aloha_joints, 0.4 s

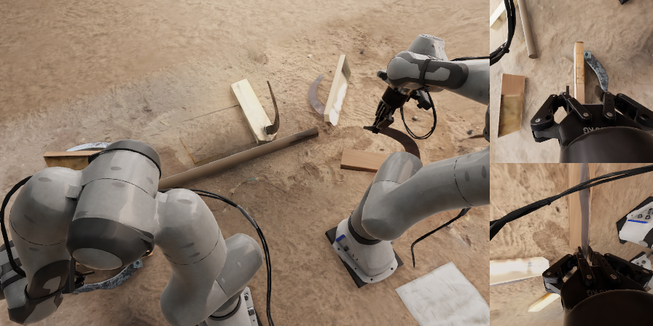R joints 36 -31 -79 -143 -24 115 -75, 283 -480 163, -15 32 -94, -78 54 31, 18. L joints 15 14 48 -136 -38 116 25, 263 565 112, 21 -48 -85, -87 31 -39, 65. Camera -182 255 1132, 47 -22 -86, -42 -91 0
[0.258, 0.240, 0.841, -2.371, -0.662, 2.018, 0.437, 0.74, 0.631, -0.548, -1.387, -2.495, -0.415, 2.002, -1.316, 0.20]

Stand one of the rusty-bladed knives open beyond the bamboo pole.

[0.258, 0.240, 0.841, -2.371, -0.662, 2.018, 0.437, 0.73, 0.634, -0.546, -1.383, -2.497, -0.422, 2.006, -1.309, 0.00]
